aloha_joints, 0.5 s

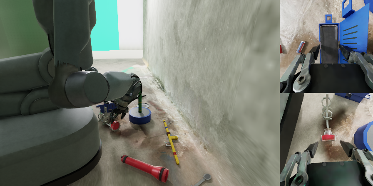R joints -72 66 -6 100 -45 -14 -67, 185 -15 78, -10 42 -90, 97 25 0, 74. L joints 40 -28 64 -100 -82 4 -34, 242 278 34, 34 -6 -94, -20 -98 -1, 63. Camera -104 -749 558, 49 79 -36, 85 -52 0
[0.697, -0.490, 1.116, -1.738, -1.425, 0.068, -0.597, 0.62, -1.258, 1.149, -0.109, 1.740, -0.792, -0.251, -1.177, 0.72]

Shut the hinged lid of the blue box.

[0.674, -0.422, 1.105, -1.847, -1.447, 0.111, -0.635, 0.24, -1.258, 1.149, -0.109, 1.740, -0.792, -0.251, -1.177, 0.73]
